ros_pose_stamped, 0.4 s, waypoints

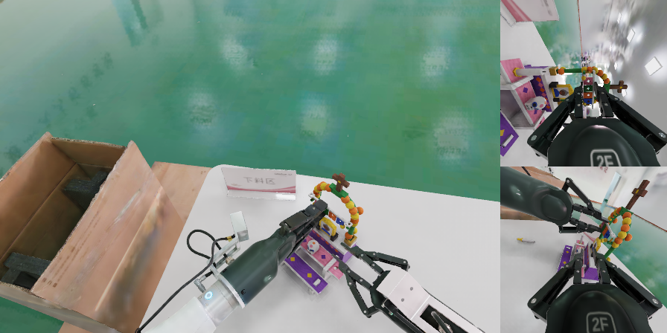R 494 2 138, 57 77 -29, 82 -49 30, 23. L 558 58 180, 86 -52 -4, 4 -2 100, 25. Camera 226 41 719, 59 27 -76, 29 -95 -12
right_pose: {position: {x: 0.4944, y: 0.0017, z: 0.1382}, orientation: {x: -0.652, y: -0.470, z: -0.567, w: 0.178}}
right_gripper: {position: 0.0232}
left_pose: {position: {x: 0.5581, y: 0.0579, z: 0.1804}, orientation: {x: 0.629, y: 0.355, z: 0.341, w: 0.602}}
left_gripper: {position: 0.0251}

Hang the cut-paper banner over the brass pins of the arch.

right_pose: {position: {x: 0.4943, y: 0.0017, z: 0.1382}, orientation: {x: -0.652, y: -0.470, z: -0.567, w: 0.178}}
right_gripper: {position: 0.0238}
left_pose: {position: {x: 0.5619, y: 0.0566, z: 0.1747}, orientation: {x: 0.632, y: 0.361, z: 0.337, w: 0.597}}
left_gripper: {position: 0.0060}
